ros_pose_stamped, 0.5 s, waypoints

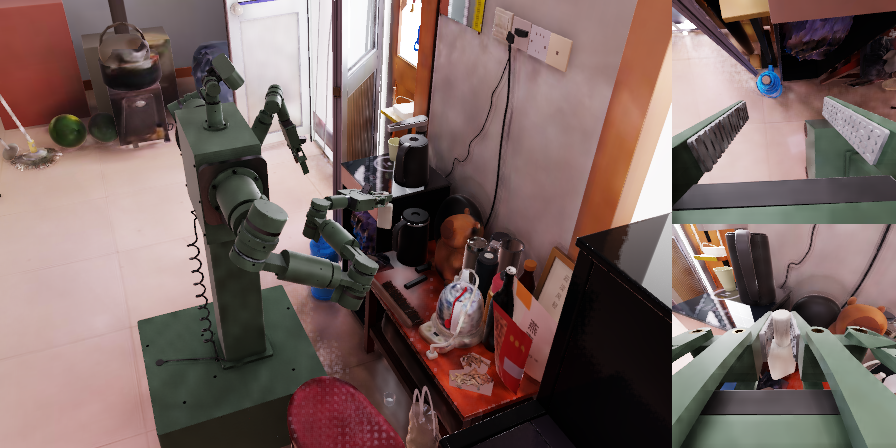R 550 19 319, 85 40 -35, 43 -90 1, 18. L 392 436 249, 27 0 -96, 0 -100 -1, 85. Camera -251 -1517 1385, 31 77 -56, 93 -37 0
right_pose: {position: {x: 0.5496, y: 0.0190, z: 0.3194}, orientation: {x: -0.799, y: -0.185, z: -0.559, w: 0.121}}
right_gripper: {position: 0.0180}
left_pose: {position: {x: 0.3917, y: 0.4357, z: 0.2488}, orientation: {x: -0.990, y: 0.003, z: -0.138, w: 0.003}}
left_gripper: {position: 0.0852}

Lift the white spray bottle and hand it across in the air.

right_pose: {position: {x: 0.5655, y: 0.1192, z: 0.3806}, orientation: {x: -0.795, y: -0.202, z: -0.555, w: 0.138}}
right_gripper: {position: 0.0000}
